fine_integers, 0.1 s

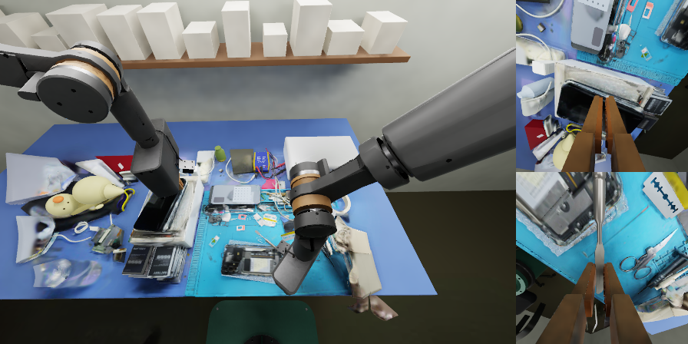R 311 -91 42, 0 -8 -100, 77 -64 5, 6. L 474 207 168, 0 0 -100, -97 -26 -1, 2. Base. Camera 231 -2 538, 60 2 -80, 0 -100 -2
31085,-9138,4223,27775,13040,-561,589,47410,20654,16807,-24877,19078,-15,194,0,0,0

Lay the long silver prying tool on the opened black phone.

30400,-4390,4520,26733,15244,-1078,166,47407,20652,16808,-24882,19094,-18,180,0,0,1
